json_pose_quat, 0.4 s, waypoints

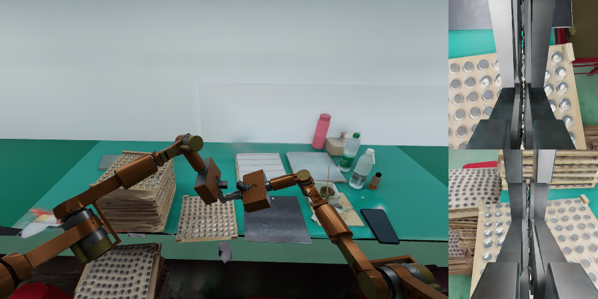R 741 -13 155, 6 90 -43, 100 -7 0, 0. L 742 8 142, -3 -46 -89, -100 6 0, 0. Base. Camera 158 0 742, 84 0 -54, 1 -100 0
{"right": {"position": [0.741, -0.013, 0.155], "rotation": [0.367, -0.617, -0.577, -0.390], "gripper": 0.000}, "left": {"position": [0.742, 0.008, 0.142], "rotation": [0.175, 0.665, -0.708, 0.162], "gripper": 0.000}, "base": [0.000, 0.000, 0.000]}

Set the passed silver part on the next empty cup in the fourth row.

{"right": {"position": [0.741, -0.014, 0.157], "rotation": [0.366, -0.615, -0.577, -0.393], "gripper": 0.020}}
